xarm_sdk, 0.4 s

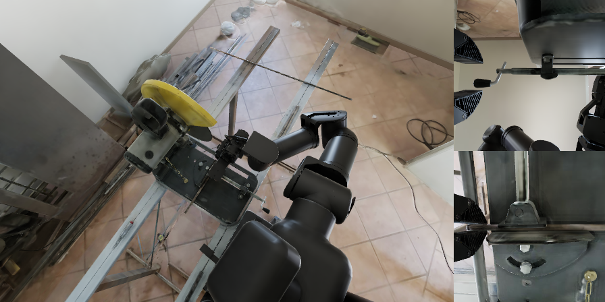R 332 -292 75, 28 0 -96, 96 1 28, 8. L 78 -137 105, 0 -100 -9, 1 -9 100, 35. Camera 134 -17 1025, 19 -31 -93, -85 -53 0
right.set_servo_cartesian([332.4, -292.5, 75.0, 164.0, 0.1, 90.4])
right.set_gripper_position(67)
left.set_servo_cartesian([78.2, -137.4, 105.2, 95.1, 0.4, 0.0])
left.set_gripper_position(287)

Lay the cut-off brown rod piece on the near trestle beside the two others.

right.set_servo_cartesian([332.5, -293.2, 92.0, 163.6, -0.1, 90.7])
right.set_gripper_position(0)
left.set_servo_cartesian([82.6, -131.2, 103.9, 95.3, 0.2, 0.0])
left.set_gripper_position(294)
